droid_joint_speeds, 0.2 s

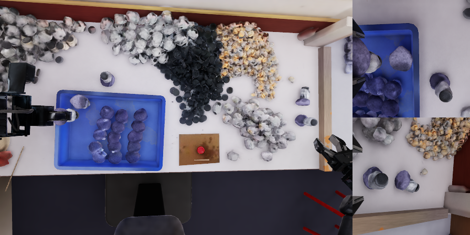R joints 41 -42 -43 -74 -23 12 53, 218 -674 126, 67 14 -73, 18 -98 -3, 62. L joints -47 73 -69 -105 136 55 46, 312 281 163, -2 -22 -97, -4 -97 22, 56. Camera 322 -5 854, -2 -12 -99, 0 -99 12

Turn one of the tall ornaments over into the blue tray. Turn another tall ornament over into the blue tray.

[-0.02, 0.00, 0.01, 0.03, 0.07, -0.03, -0.10, 0.42, 0.00, 0.04, 0.00, -0.05, -0.04, -0.03, 0.02, 0.58]
